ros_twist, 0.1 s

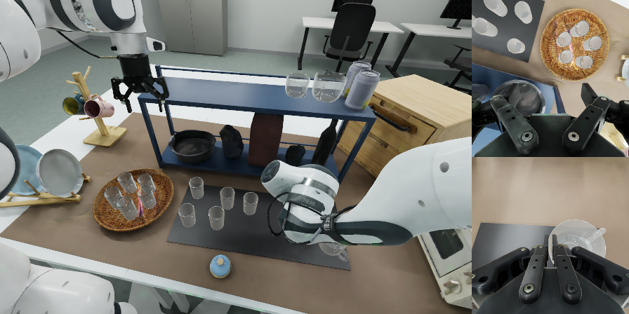R 375 -230 64, 8 -69 -72, -99 -11 0, 8. L 481 407 349, -16 -3 -99, -35 94 3, 88. Camera -36 26 700, 72 13 -68, 19 -98 2

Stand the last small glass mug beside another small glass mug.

right_twist: {linear: {x: 0.003, y: -0.001, z: 0.110}, angular: {x: 0.00, y: 0.00, z: 0.00}}
right_gripper: {position: 0.000}
left_twist: {linear: {x: 0.000, y: 0.000, z: 0.000}, angular: {x: 0.00, y: 0.00, z: 0.00}}
left_gripper: {position: 0.088}
